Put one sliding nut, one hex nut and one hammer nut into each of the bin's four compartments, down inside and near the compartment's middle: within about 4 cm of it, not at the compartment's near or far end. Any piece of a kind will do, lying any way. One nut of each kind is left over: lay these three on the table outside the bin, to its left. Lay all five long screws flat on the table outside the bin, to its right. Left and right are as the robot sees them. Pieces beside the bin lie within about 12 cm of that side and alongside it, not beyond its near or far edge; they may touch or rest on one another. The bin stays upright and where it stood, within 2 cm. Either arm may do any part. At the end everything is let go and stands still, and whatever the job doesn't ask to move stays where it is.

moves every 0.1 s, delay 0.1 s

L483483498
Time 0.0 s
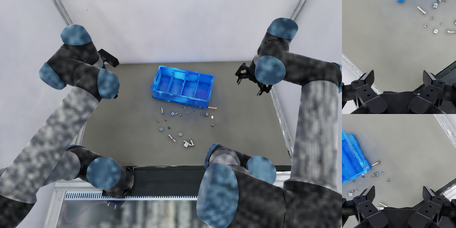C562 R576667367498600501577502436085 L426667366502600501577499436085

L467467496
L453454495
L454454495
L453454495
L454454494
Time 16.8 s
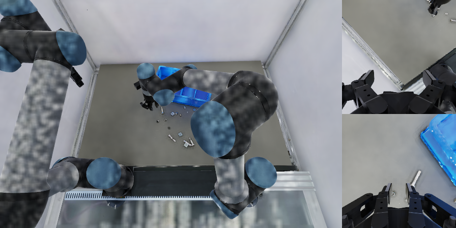C562 R469725377500600499581500558027 L401642364502600501577499436085

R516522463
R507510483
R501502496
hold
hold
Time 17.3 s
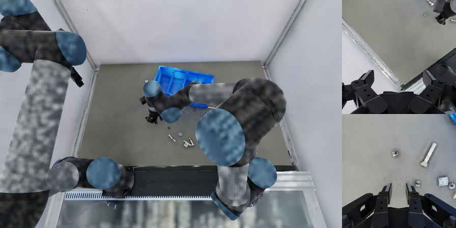C562 R474733364500600500581500558027 L401642364502600501577499436085

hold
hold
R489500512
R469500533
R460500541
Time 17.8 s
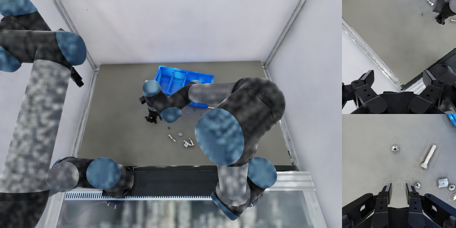C562 R472732367500600500581500558027 L401642364502600501577499436085

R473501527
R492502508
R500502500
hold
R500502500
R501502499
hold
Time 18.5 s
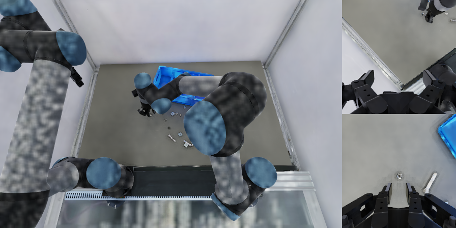C562 R463732375500600500581500558027 L401642364502600501577499436085

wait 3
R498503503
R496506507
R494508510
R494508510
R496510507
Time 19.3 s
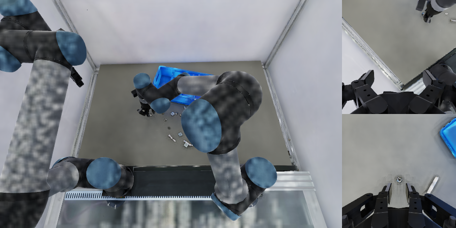C562 R462735377500600500581500558027 L401642364502600501577499436085

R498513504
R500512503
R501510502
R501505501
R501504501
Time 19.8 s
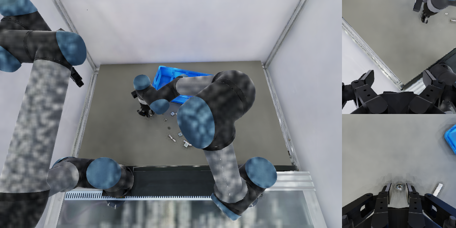C562 R461739378500600500581500558027 L401642364502600501577499436085

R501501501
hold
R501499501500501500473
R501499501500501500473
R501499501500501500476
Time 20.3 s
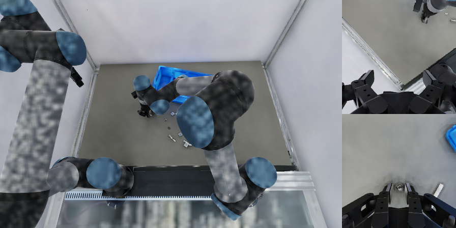C562 R461740378500600500581500558018 L401642364502600501577499436085

R501499501500500500488
R501488501500500500488
R501478501500500500488
R497463514
R494456527
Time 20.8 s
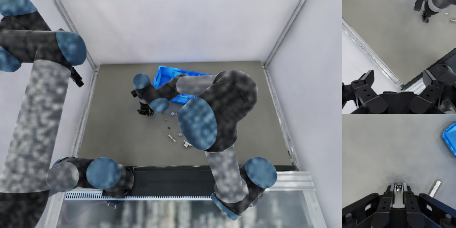C562 R461735378500600499581500558013 L401642364502600501577499436085

R490455545
R489459553
R487463559
R488464558
R493478537
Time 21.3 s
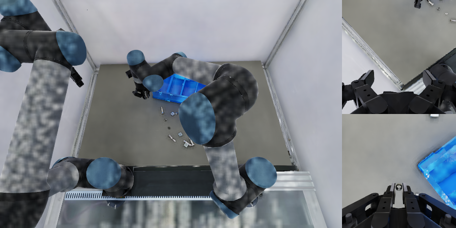C562 R456717398500600499581500558013 L401642364502600501577499436085

R498491518
R502501502
R501500502
R501500502
R501500502
R501500502
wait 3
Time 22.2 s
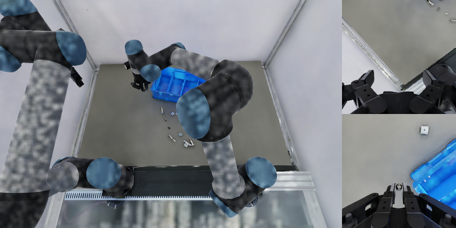C562 R455713405500600500582500558013 L401642364502600501577499436085

hold
R498507508
R492523529
R486545553
R483561567
R487564563
R492548544
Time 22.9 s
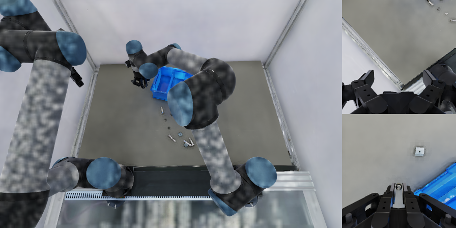C562 R449732425500600499582500558013 L401642364502600501577499436085

R497524521
R499506505
hold
hold
hold
R500500500500500500514
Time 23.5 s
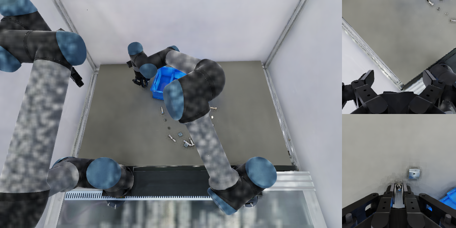C562 R449738431500600499582500558013 L401642364502600501577499436085

R500499500500500500507
R500489500500500500507
R500478500
R501459498
R502446495501499500500
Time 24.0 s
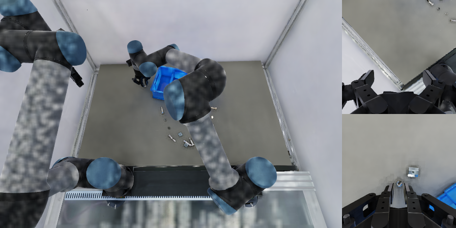C562 R449734430500600499582500558020 L401642364502600501577499436085

R511447479501498500500
R519455464
R524463452500498501500
R523462452500497501500
R522463451500497501500
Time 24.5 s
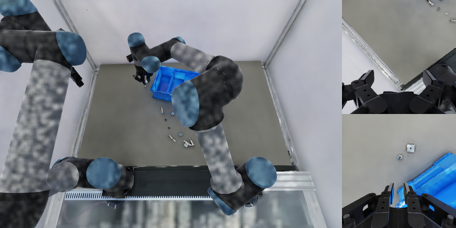C562 R457714416500600499580500560020 L401642364502600501577499436085

R523464451501497500500
R513476466
R504488483
R496497497
R497499497
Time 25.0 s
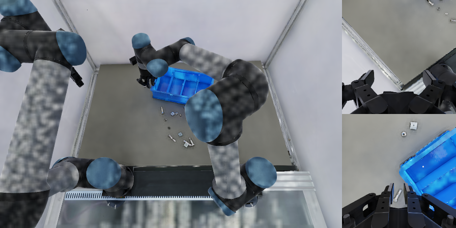C562 R464705405500600500579500561020 L401642364502600501577499436085

R497499497
R498499497
R498499498
hold
hold
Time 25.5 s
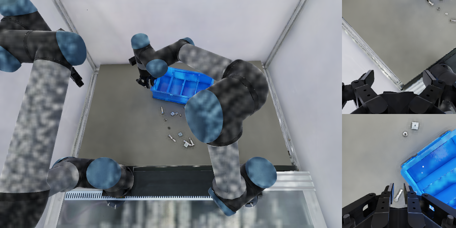C562 R463705404500600500579500562020 L401642364502600501577499436085

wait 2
R501502497
R506508487
R513518474
R520526459
R526533448
R531536439
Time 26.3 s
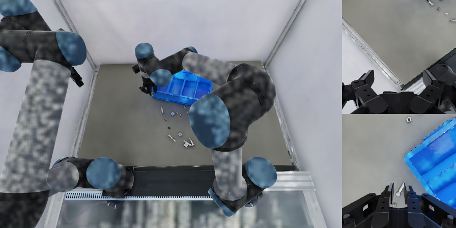C562 R468712394500600500579500562020 L401642364502600501577499436085

R535538434
R537536432
R537533434
R534528441
R528522452
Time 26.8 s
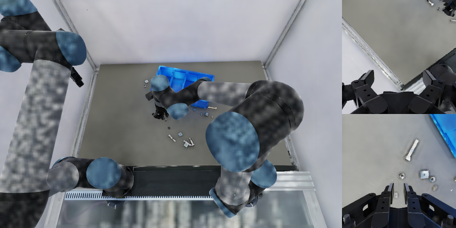C562 R484728364500600500578500562020 L401642364502600501577499436085

R518514469
R508506486
R502501497
hold
hold
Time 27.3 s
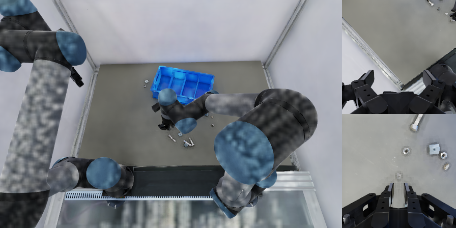C562 R490733354500600500578500562020 L401642364502600501577499436085

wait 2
R498503503
R496506506
R494508509500499500500
R493508509500498500500
R495511506
R497515503
R499514501
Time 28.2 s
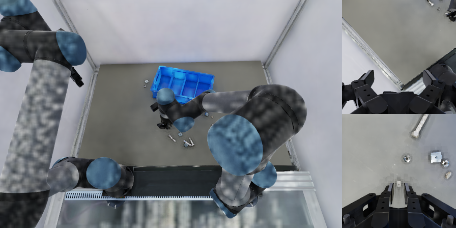C562 R488736357500600500578500563020 L401642364502600501577499436085

R500511500
R500507500
R501505499
R500503500
hold
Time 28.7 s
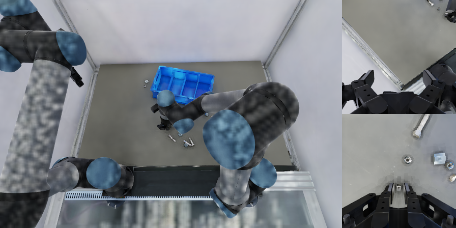C562 R488739357500600500578500563020 L401642364502600501577499436085

R500501500500500500481
R500501500500500500481
R500500500500500500483
R500500500499500500491
R500490500499500500491
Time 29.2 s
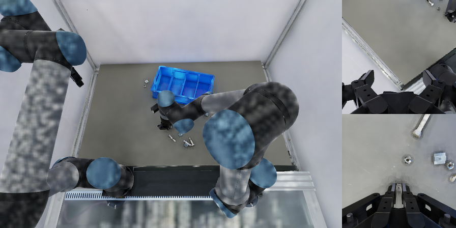C562 R488739357500600500577500563009 L401642364502600501577499436085

R500479500500500500491
R493464512
R486456523
R476456539
R472460545
